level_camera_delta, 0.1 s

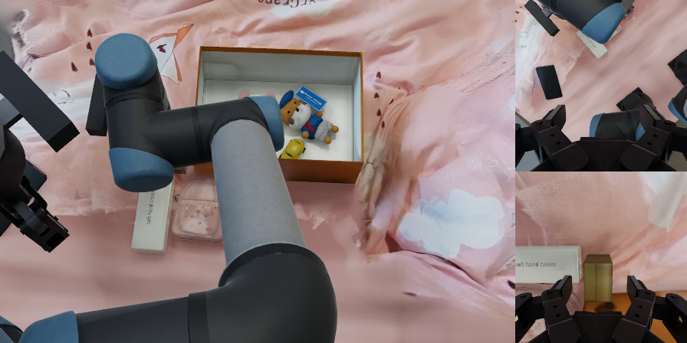R -168 984 394, 0 100 0, 8 0 100, 63. L -236 609 179, 0 100 0, 70 0 -71, 85. Camera 1071, 0 94 33, 100 0 0

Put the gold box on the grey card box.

R501534498500500500499 L500500500
